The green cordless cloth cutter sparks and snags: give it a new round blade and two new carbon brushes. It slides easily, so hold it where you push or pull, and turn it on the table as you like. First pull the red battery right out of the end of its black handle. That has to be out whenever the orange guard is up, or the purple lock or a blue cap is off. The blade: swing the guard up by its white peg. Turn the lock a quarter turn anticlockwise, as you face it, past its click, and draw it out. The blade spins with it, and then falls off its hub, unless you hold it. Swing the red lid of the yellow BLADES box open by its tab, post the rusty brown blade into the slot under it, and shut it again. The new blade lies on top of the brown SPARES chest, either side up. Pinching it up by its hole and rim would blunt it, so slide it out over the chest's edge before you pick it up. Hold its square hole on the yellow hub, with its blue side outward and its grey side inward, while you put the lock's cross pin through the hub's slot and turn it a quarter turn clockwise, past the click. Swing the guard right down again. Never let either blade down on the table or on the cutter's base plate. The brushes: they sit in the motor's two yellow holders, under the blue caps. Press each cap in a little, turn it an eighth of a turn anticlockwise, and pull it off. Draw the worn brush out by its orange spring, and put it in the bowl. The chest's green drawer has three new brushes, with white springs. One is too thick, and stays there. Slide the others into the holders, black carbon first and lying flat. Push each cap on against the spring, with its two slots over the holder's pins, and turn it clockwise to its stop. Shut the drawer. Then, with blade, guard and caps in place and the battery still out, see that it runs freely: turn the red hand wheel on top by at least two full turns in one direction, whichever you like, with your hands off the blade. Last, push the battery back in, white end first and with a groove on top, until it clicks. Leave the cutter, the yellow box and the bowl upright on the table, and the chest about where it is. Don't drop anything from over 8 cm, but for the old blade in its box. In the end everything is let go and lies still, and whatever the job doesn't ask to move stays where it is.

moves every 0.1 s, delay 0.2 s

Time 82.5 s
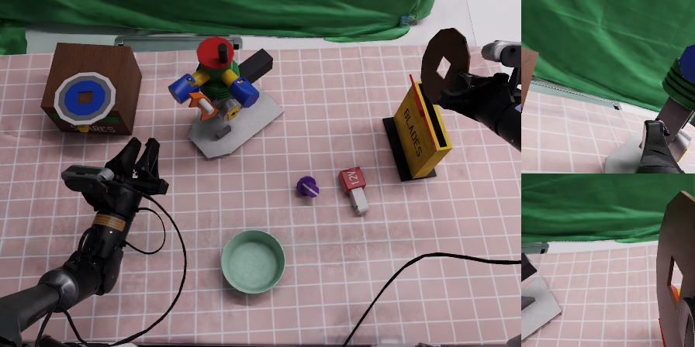C569 R580652349479554581598518513003 L455684338524502597589459479029

R514536500500498489498 L484513505494497487500
R512540498499498489498 L483513506494497487500
R510527499499499493498 L481515507493496484500
R508514500500501496498 L478516508492495482500
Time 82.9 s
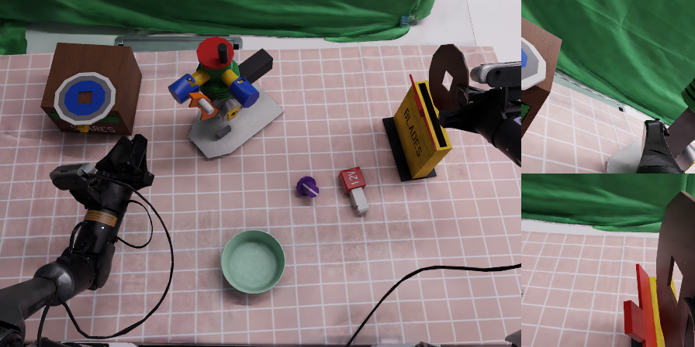C569 R584663349483556581598504518003 L449686340520505598582444486029

R507504501 L476516509492495479500
R506502501 L476515509492495478500
R505502501 L477515510492495478500
R505502501 L477515510492495478500
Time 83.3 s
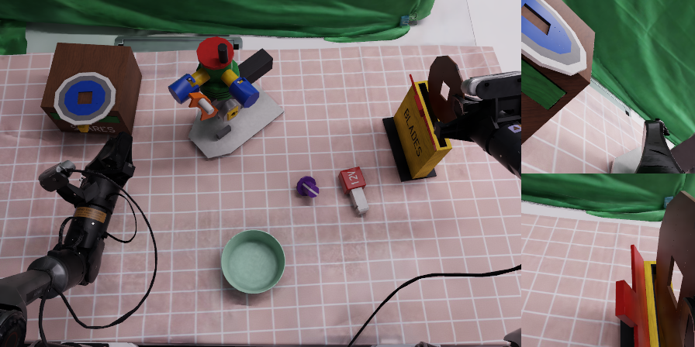C569 R585667349484557580598499520003 L442690343515509598569427496029

R504501501 L476516510492495478500
R503501500 L476517510492495478500
R502501500 L477518510492495478500
L477518510492495478500
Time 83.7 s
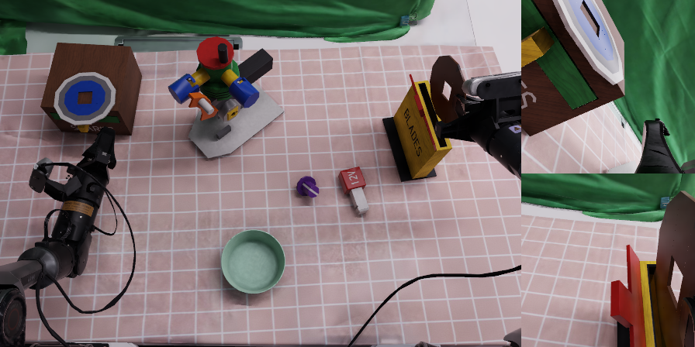C569 R586667349486557581598499518003 L434693346511512599547412505029

L477517509492495480500
L480516507493495482500
L483515506493496485500
L489512504495498491500
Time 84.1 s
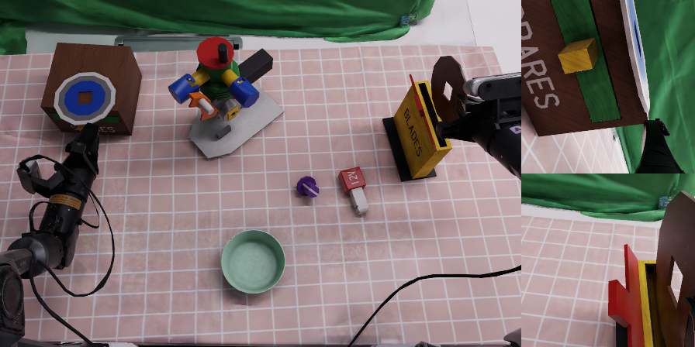C569 R587668349486557581598499518003 L427697349509516598524404514029

L490511503496498493500
L492510502496498494500
L491510502496498493500
L490510503496498493500
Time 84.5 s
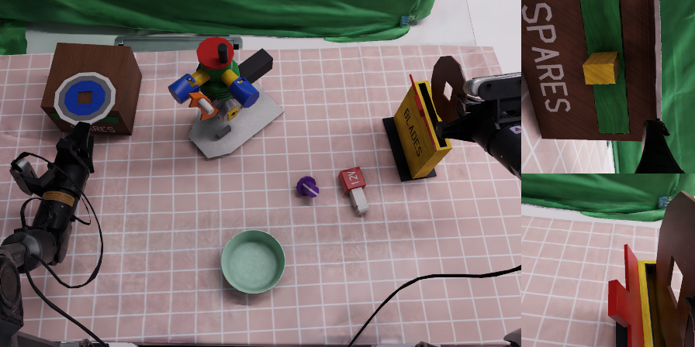C569 R587668349486557581598499518003 L423699350507519598512402518029

L490511503496498493500
L490511503496498493500
L493510501496499495500
L495509501497499498500
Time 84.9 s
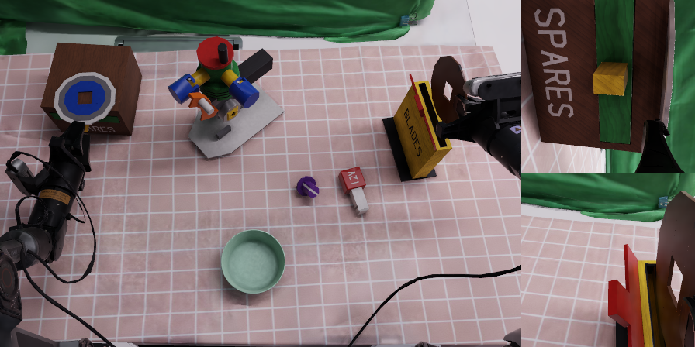C569 R587668349486557581598499518003 L421700351507520598504402520029

L497508500
L498507500
L498506500
L498506500
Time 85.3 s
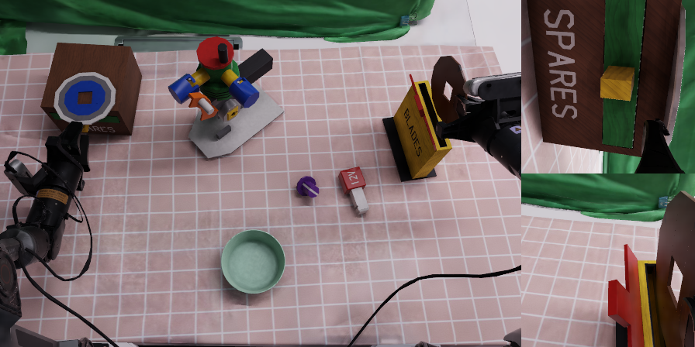C569 R587668349486557581598499518003 L420701351507521598500402521029

L498506500
L498504500
L498502500
hold
hold
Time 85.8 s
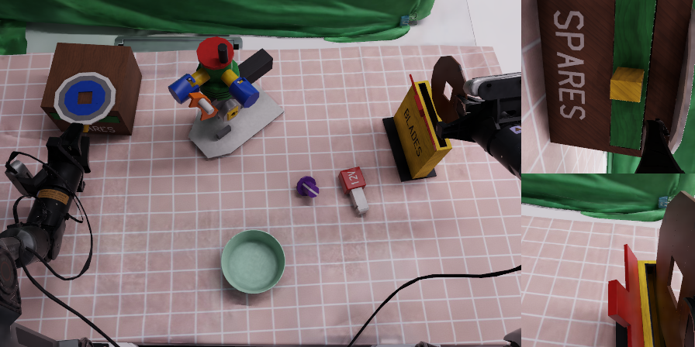C569 R587668349486557581598499518003 L420702351507522597500403522029

hold
hold
R501511500 L500497510
R501521500500501501498 L501495519
R501532500 L502495526
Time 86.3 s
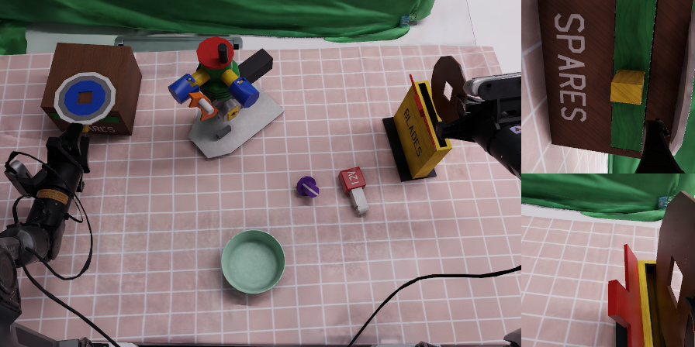C569 R587668349486557581598499518003 L419702352506522597501403522029

R500536501 L503498527
R500537501 L504500518
R500537501500499500498 L503501508
R499524501 L503501502
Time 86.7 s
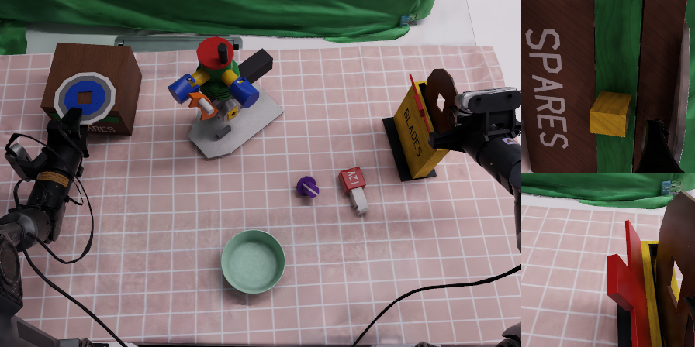C569 R587678348486557581599500517003 L419701360505522597502403522029

R499512501 L503500501
R499502500 L503500501
L503496500500500498492
R498501499 L503492500500501498492
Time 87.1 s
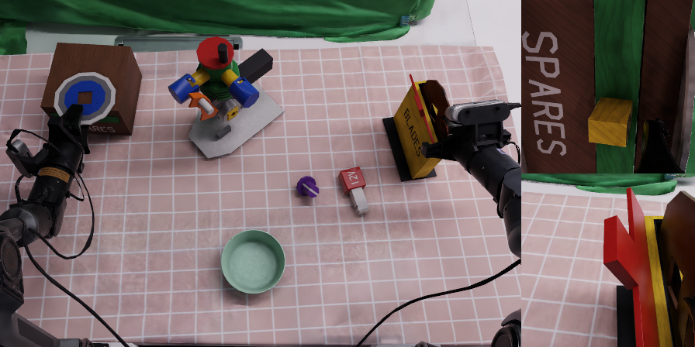C569 R587686349486557581598500517003 L419701361505523597502403523029

R498501499 L501489500500500499488
R498500499 L501485500501501500492
L502484500501501501491
L502483500502501500494
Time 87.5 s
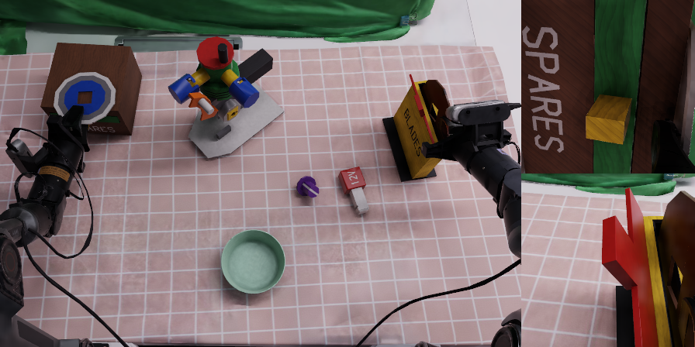C569 R587686349486557581598500517003 L419701361505524597500403524017

L502485500502501500488
L501489500502501500490
L501491500
L502497499
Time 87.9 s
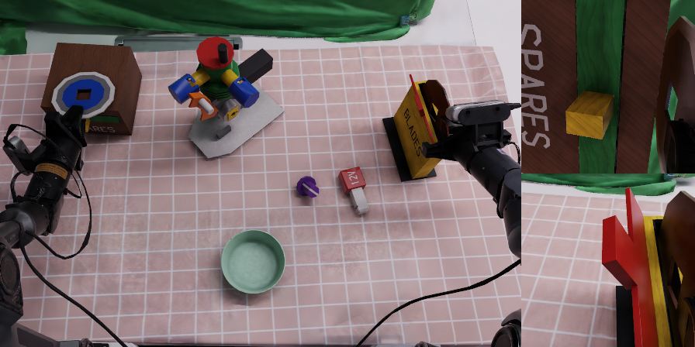C569 R587686349486557581598500517003 L419697361505524597500403524003

L502497499
L502497499
L501497499
L501493498
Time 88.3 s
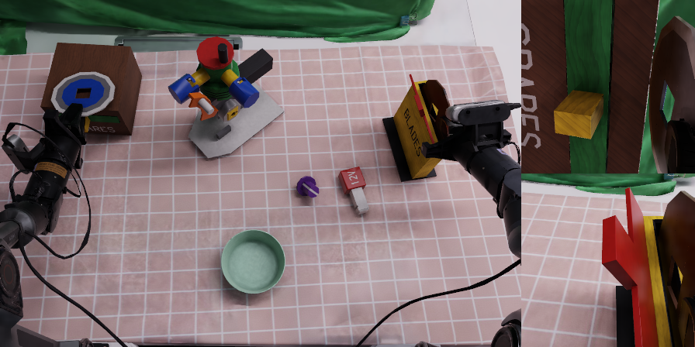C569 R587686349486557581598500517003 L419696361506523597500403523003

L501489497
L500487497
L500488498
L499489499
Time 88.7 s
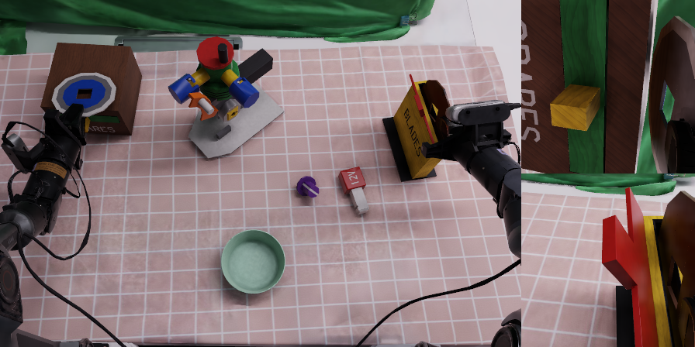C569 R587686349486557581598500517003 L420695360507525597501403524003

L498488499
L498487499
L499485499
L499486500
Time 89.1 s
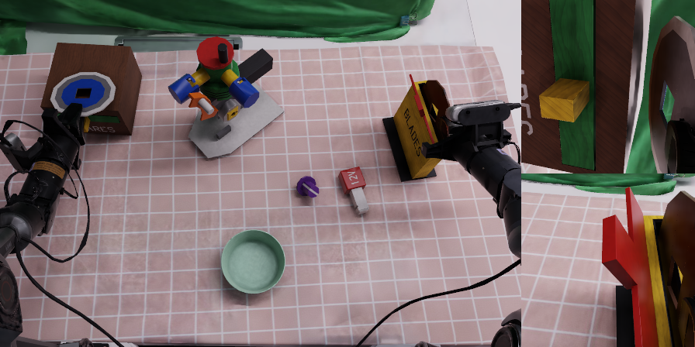C569 R587686349486557581598500517003 L420693359507525597501403525003

L498489501
L498491502
L498492502
L498492502
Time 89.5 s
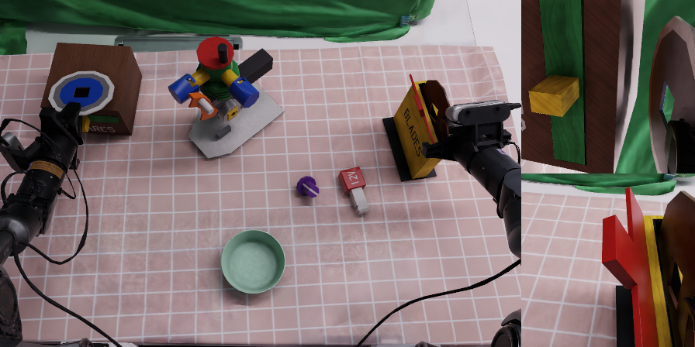C569 R587686349486557581598500517003 L420692359507525596501403525003

L499492502
L499493502
L499495501
L499497501
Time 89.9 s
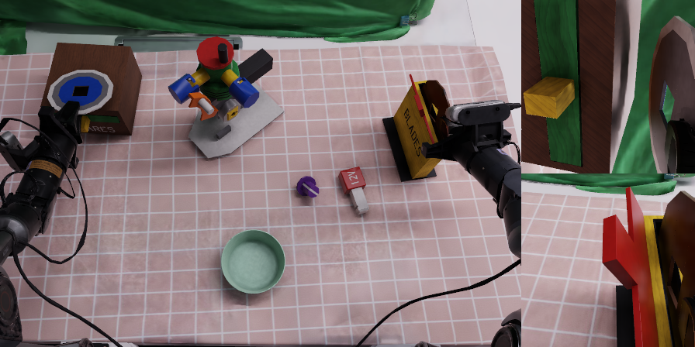C569 R587686349486557581598500517003 L420691359507525597501403525003

L500498500
hold
hold
hold
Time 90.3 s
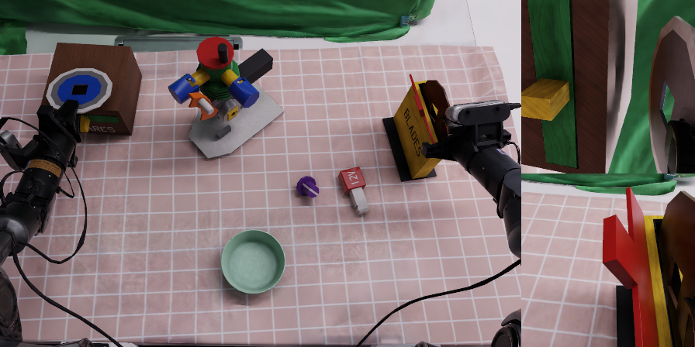C569 R587686349486557581598500517003 L420690359507524597501403524003

hold
hold
hold
R500500500500500500522 L513499492501504507498
R500500500500500499522 L526499483502509514498
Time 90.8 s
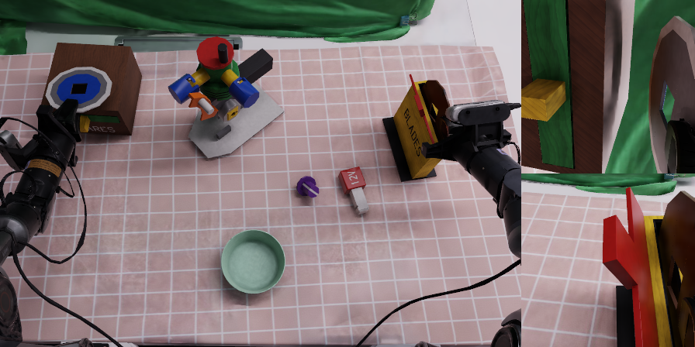C569 R587686349486557581598500517003 L419690359506523597500403523003

R500501500500500500515 L533499476503512519498
L535500474504513521498
R501487499 L530501476504512520498
R501472497 L526501478504511518498
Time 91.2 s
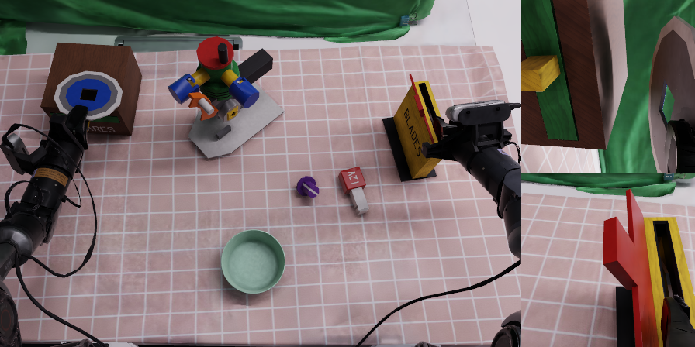C569 R587685349486557581598499517024 L426688354512521597515403519003

R502465496 L521502482503509515498
R494463491501499499493 L520503482503509515498
R486466486501498498493 L520504481504510516498
R483470486502497498500 L518505482503510514498
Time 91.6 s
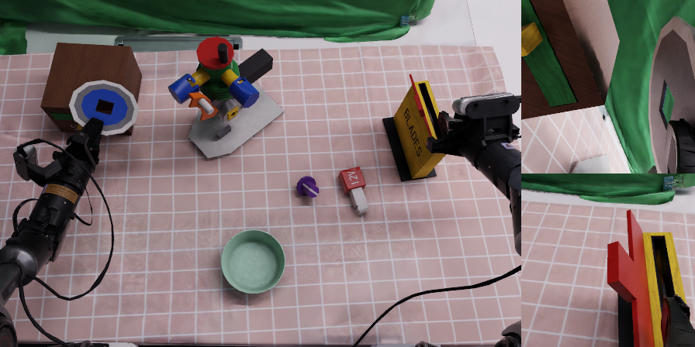C569 R587678348485557581598500518022 L433687348518519597535407511003

R476481501500495498492 L519505481504510515498
R471491517497492499492 L520506480504510515498
R471496523496492499500 L519506481504509514498
R475513522494492499491 L520508480504510515498
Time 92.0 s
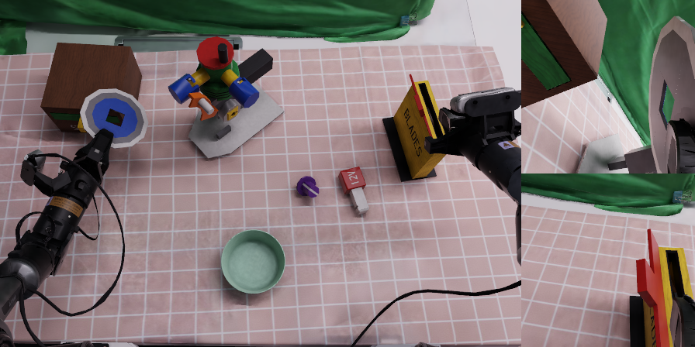C569 R580669345483557581597498522011 L438687342525517595549413503003

R478527519493492499492 L522509478505511516498
R483527515494493499500 L520509481504510514498
R491530510497495499500 L524510478505512515498
R497532507 L528511475506513516498
